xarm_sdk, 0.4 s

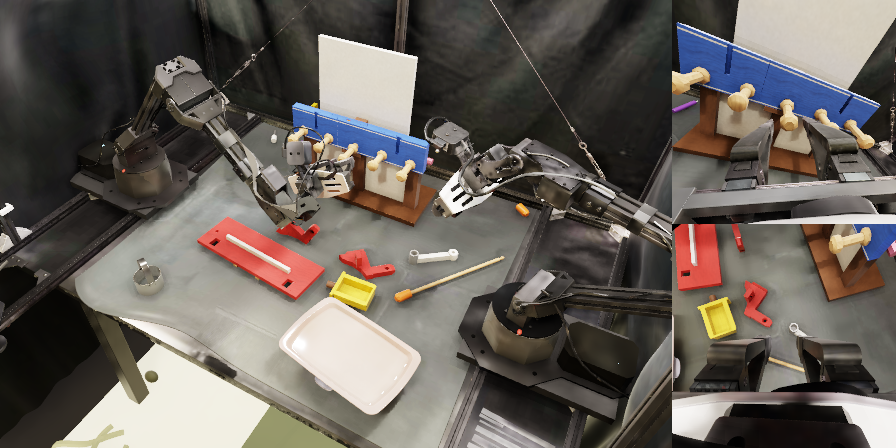R 64 -266 214, 18 55 -82, 96 -28 2, 24. L 174 3 152, 100 -1 2, -1 -91 41, 38. Camera -682 -461 855, 64 36 -68, 49 -87 0
right.set_servo_cartesian([64.1, -266.2, 214.2, 178.3, -35.4, 74.6])
right.set_gripper_position(335)
left.set_servo_cartesian([173.9, 3.5, 152.2, 87.8, -66.1, 91.7])
left.set_gripper_position(543)

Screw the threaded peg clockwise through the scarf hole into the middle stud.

right.set_servo_cartesian([64.1, -266.3, 214.2, 178.3, -35.5, 74.7])
right.set_gripper_position(351)
left.set_servo_cartesian([174.0, 3.4, 154.9, 88.1, -65.4, 91.4])
left.set_gripper_position(551)
